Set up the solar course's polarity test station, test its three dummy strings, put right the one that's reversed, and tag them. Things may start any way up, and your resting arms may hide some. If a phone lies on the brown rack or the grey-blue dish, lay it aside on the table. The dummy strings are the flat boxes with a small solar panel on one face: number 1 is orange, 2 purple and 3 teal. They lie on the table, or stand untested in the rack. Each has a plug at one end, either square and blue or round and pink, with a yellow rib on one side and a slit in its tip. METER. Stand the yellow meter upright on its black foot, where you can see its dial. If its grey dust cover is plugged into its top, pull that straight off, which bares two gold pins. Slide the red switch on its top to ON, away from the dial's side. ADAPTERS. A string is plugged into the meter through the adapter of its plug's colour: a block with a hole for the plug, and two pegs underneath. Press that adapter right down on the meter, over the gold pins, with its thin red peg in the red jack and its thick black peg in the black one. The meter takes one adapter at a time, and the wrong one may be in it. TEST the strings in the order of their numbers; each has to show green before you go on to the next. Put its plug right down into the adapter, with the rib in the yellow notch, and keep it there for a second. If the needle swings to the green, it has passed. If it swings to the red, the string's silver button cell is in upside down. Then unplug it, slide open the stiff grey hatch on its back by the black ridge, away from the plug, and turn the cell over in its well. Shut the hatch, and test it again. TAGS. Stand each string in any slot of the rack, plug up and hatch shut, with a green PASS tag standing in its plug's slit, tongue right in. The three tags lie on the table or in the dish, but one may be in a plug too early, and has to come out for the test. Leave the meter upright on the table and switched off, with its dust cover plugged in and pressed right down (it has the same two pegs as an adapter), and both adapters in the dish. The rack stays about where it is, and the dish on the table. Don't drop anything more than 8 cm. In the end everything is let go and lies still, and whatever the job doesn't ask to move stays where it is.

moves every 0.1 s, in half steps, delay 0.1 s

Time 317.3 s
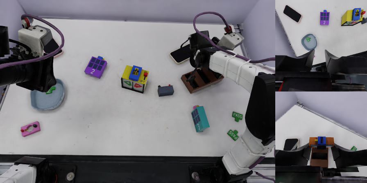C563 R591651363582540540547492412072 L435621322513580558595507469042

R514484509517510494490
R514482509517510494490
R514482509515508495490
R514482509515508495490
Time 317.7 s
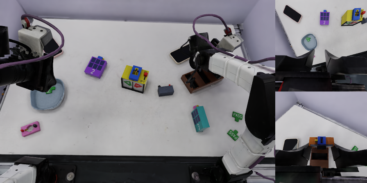C563 R591652363583539540546493411072 L435621322513580558595507469042

R512486509513506494490
R511490506510506497490
R506496502505502498490
hold
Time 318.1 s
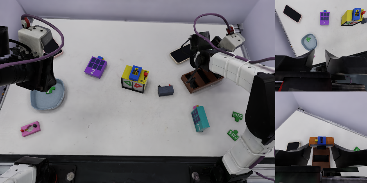C563 R593649364585535539543498410072 L435621322513580558595507469042

R501504498
R499504497
hold
hold
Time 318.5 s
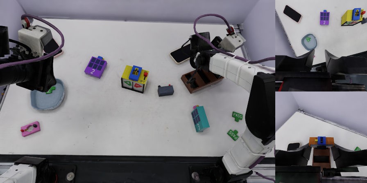C563 R593650365585534539542499409072 L435621322513580558595507469042

R500508500500500500490
R501512503503502499490
R502520501
R503526499499502497490
R501522498
R500512500
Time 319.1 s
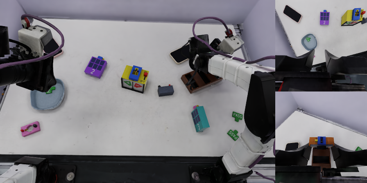C563 R594653364586534539542498409072 L435621322513580558595507469042

hold
hold
hold
hold
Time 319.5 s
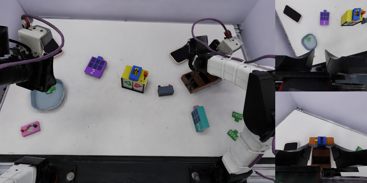C563 R594653364586534539542497409072 L435621322513580558595507469042

hold
hold
R497506501
R497510503501500503490
R497514501
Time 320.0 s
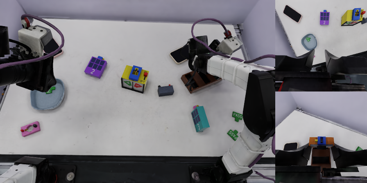C563 R594654364586534538542497409072 L435621322513580558595507469042

R497514501499498502490
R497510501
R498510499
R498508499
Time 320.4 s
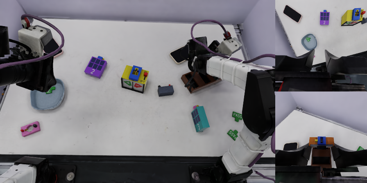C563 R594655364586533538541498409072 L435621322513580558595507469042

R498506499
R498506499
R497504501
R498504499
R497504501
R497504501
R498504499
R498504499
R497504501
R498504499
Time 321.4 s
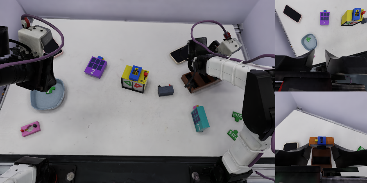C563 R594655364586533539541499409072 L435621322513580558595507469042

R498504499
hold
hold
hold
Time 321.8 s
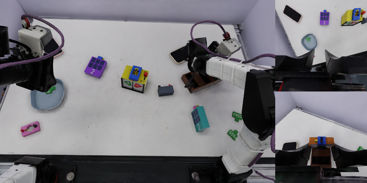C563 R594656364586534539542497409072 L435621322513580558595507469042

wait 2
R501504503502500501490
R500508504504502501490
R500516504
R500520504
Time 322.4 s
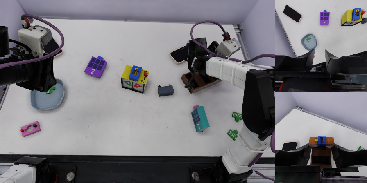C563 R594656364586534539542497409072 L435621322513580558595507469042

R501522503
R502522501504502500490
R502514501
R502508501
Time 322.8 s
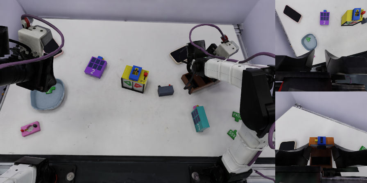C563 R594660364586534539542497409072 L435621322513580558595507469042

R501502503
R503498503
R501498503
R501498503
hold
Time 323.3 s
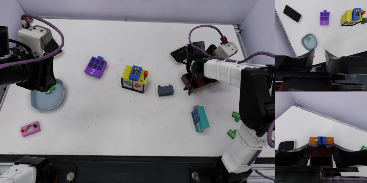C563 R593661364586534539542497409072 L435621322513580558595507469042

hold
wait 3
R502498501503502499524
R502498501503502499524
R502498501502500501523
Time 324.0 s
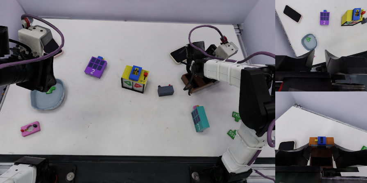C563 R594661364586534539542498409082 L435621322513580558595507469042

hold
R501500496
R502500494
R502500494
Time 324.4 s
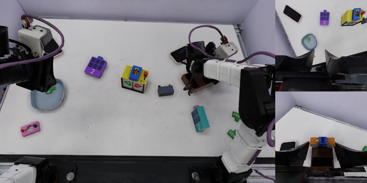C563 R594660365586534539542499409095 L435621322513580558595507469042

R501500496
hold
R502498494496500499500
R504500491496502499500
R494490481493502497500
R487480472490504498500
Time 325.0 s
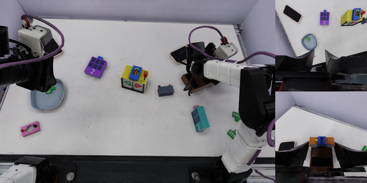C563 R594661364586534538541498409095 L435621322513580558595507469042

R475460465488502498500
R463436469489498496500
R444422466481484512500
R434422458471474527500
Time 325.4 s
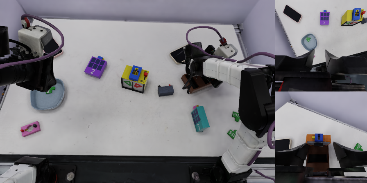C563 R592660359586536535541491409095 L435621322513580558595507469042

R449432436454458549487
R459450421438444564487
R480470401426434573483
R500488387419430574492
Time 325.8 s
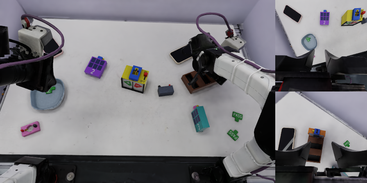C563 R586648352571557540556487418082 L435621322513580558595507469042

R509508379416426575483
R506514381418422576488
R513510392428424578483
R521504403437426577491
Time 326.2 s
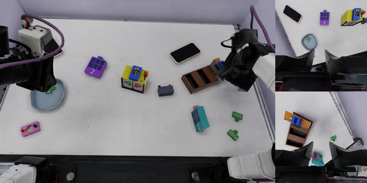C563 R594649333540588525577482439063 L435621322513580558595507469042

R539526412449438568493
R550552418454446560500
R539570436472464541500
R531572458488478526500
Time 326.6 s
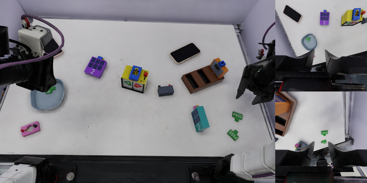C563 R606653319511599504590492458055 L435621322513580558595507469042

R503562475498486516500
R489554485501490515500
R484534503503492514500
R486520510504494512500
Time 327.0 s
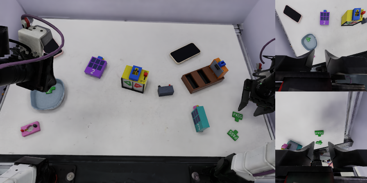C563 R610662311506600497593494463055 L435621322513580558595507469042

R486510514505494510500
R485506511505494510500
R484506509504494512500
R485506507504496512500
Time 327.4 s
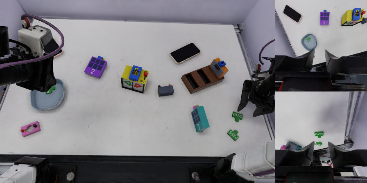C563 R610663312505600498593494463055 L435621322513580558595507469042

R485506507502496511500
R490504505502498507500
R493502502
hold
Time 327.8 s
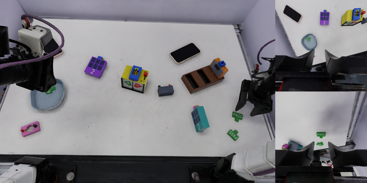C563 R608664312501600499593499465055 L435621322513580558595507469042

hold
hold
hold
R506512507503500497500
R510524514508500496500
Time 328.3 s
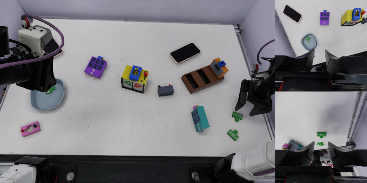C563 R608664313500600500594500465055 L435621322513580558595507469042

R508538512508500496500
R507546509508500496500
R507548505503502497500
R505544504
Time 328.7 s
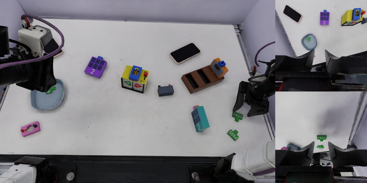C563 R608669313501600502594500465055 L435621322513580558595507469042

R506536502500502500500
R503530499
R503520499
R503512499
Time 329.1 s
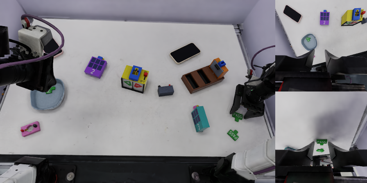C563 R608674312501600502594500465055 L435621322513580558595507469042

R504506501
R504504501
R504504501
R503504499
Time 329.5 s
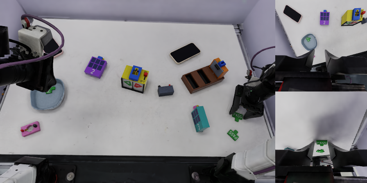C563 R608674313501600502594500465055 L435621322513580558595507469042

R503504499
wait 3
R502504501497500501460
R502504501497500501460
R500502500499500502460
R499498502499500502462
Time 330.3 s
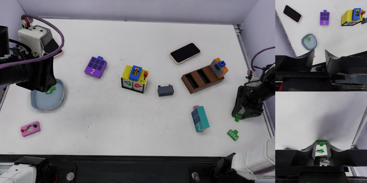C563 R608675312501600502593499464039 L435621322513580558595507469042

R499498502499500502462
R499498502499500502462
hold
hold
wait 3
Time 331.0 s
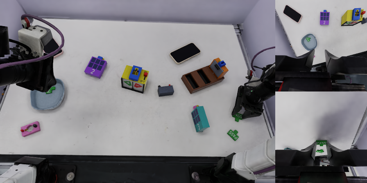C563 R608674312501600502593500464039 L435621322513580558595507469042

hold
hold
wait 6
R496480494497500501490
R492462486495500502490
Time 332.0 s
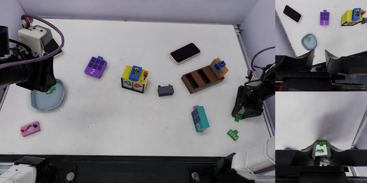C563 R608674313500600501593500464039 L435621322513580558595507469042

R489438500505500504490
R488418515518500504490
R488392562558498500490
R491370603593496496490
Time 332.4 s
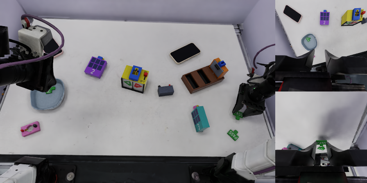C563 R607669314496600504593505464039 L435621322513580558595507469042

R490358629615490494490
R488362641624486495490
R480370640622476494490
R475368640622470494490
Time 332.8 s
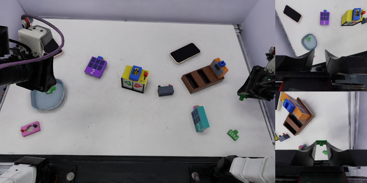C563 R605649329497586551595519474039 L435621322513580558595507469042

R468354636624462489490
R465338628625458485490
R459340611621454479490
R452348593616452475490
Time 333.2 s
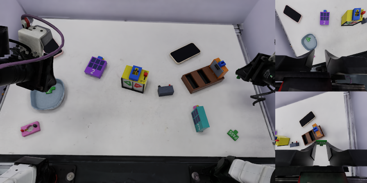C563 R600636345486551585597524501039 L435621322513580558595507469042

R447378574604454473490
R445406561594456471490
R450454548573462476490
R454484536559468479490
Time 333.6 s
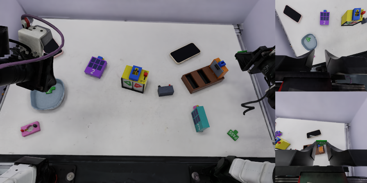C563 R596627356471514595596509528039 L435621322513580558595507469042

R467508524542480486490
R475526514529488492490
R482528504518494496490
R485528499511498500490
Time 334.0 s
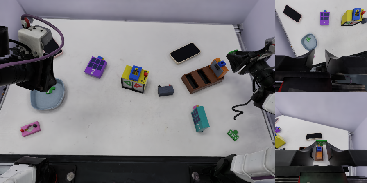C563 R593634361461503592592501539039 L435621322513580558595507469042

R486508497508500501490
R488492498509500499490
R488482498509500499490
R488484498508500501490
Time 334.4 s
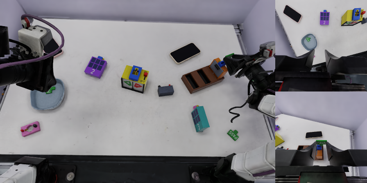C563 R593639361461503592592500539039 L435621322513580558595507469042

R488484498506500500490
R488486498506500500490
R491488496
R494488498
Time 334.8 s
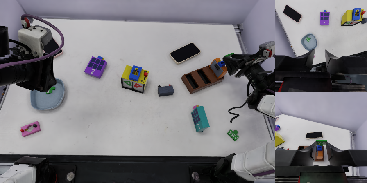C563 R592638361460502592592500540039 L435621322513580558595507469042

R498488499
R502488501
R502490501
R503492499
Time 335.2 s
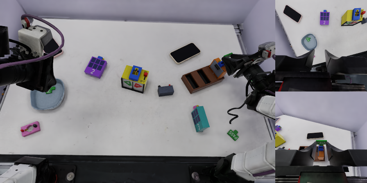C563 R591638360459500591591500541039 L435621322513580558595507469042

R504494500
R504496500
hold
hold
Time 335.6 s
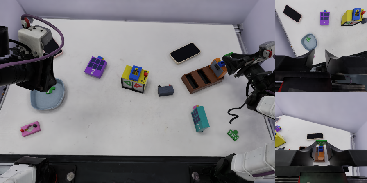C563 R591637360459500591591499541039 L435621322513580558595507469042

hold
R501502498503502499490
R500502496505502498490
R498512493504502500490
R498518495502502501490
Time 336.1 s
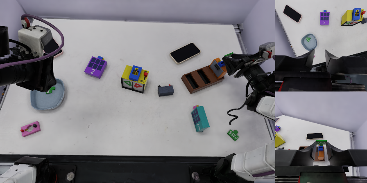C563 R591637360460499592592499540039 L435621322513580558595507469042

R499516497
R500516500
R501516503
R501516503
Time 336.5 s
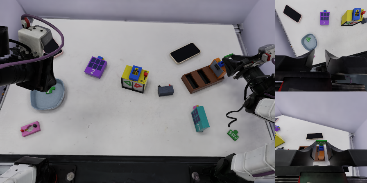C563 R590637359461498592592497539039 L435621322513580558595507469042

R501518503
R501518503
R499512502
R499504502
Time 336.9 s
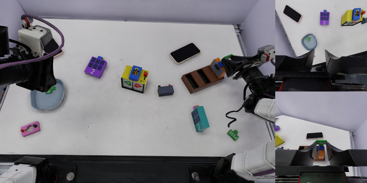C563 R591639359461498592592498539039 L435621322513580558595507469042

R500500500
hold
R500498500
R500496500499500497490
R498498499
R498502499496500499490
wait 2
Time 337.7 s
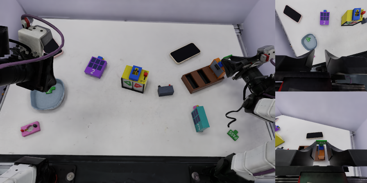C563 R591639359461499592592499539039 L435621322513580558595507469042

hold
hold
R497496501
R499492502
